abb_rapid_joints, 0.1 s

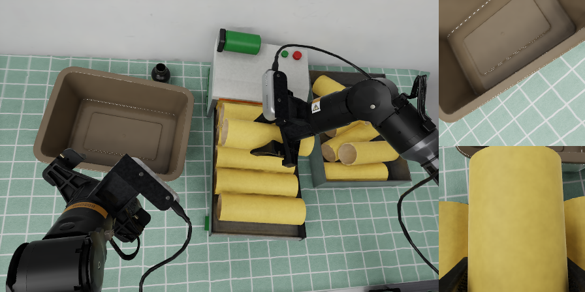R joints 31 113 -101 30 65 -63, 357 20 185, 3 54 -84, 99 -11 -3, 53. L joints 2 60 -54 -6 57 50, 266 289 234, 53 -1 -85, -61 -70 -37, 99. Camera 156 206 733, 31 -19 -93, -7 -98 17
T_ROB_R: MoveAbsJ [30.7,113.2,-101.2,30.2,65.3,-62.6], vmax, fine, tool0;
T_ROB_R: g_MoveTo 53.3;
T_ROB_L: MoveAbsJ [2.4,60.2,-54.4,-5.6,56.7,50.2], vmax, fine, tool0;
T_ROB_L: g_MoveTo 99.3;

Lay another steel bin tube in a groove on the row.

T_ROB_R: MoveAbsJ [31.0,114.2,-101.8,29.7,65.8,-62.1], vmax, fine, tool0;
T_ROB_R: g_MoveTo 41.8;
T_ROB_L: g_MoveTo 99.8;
